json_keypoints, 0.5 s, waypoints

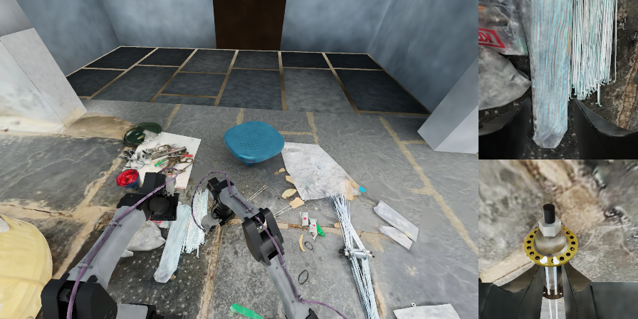R 409 3 30, -3 2 -100, 70 71 -1, 17. L 327 237 174, 48 0 -88, 0 -100 0, 44. Camera -44 -53 876, 70 2 -71, 3 -100 0
{"right": {"points": [412.5, 1.4, 149.8, 395.9, -9.9, 30.0, 421.8, 16.7, 29.7]}, "left": {"points": [269.4, 236.8, 278.9, 326.8, 205.0, 173.5, 326.9, 268.8, 173.7]}}

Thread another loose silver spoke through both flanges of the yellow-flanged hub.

{"right": {"points": [412.1, 1.3, 142.2, 401.6, -3.8, 22.4, 415.6, 10.5, 22.2]}, "left": {"points": [268.5, 236.8, 278.3, 326.6, 205.7, 173.0, 326.6, 269.6, 173.6]}}
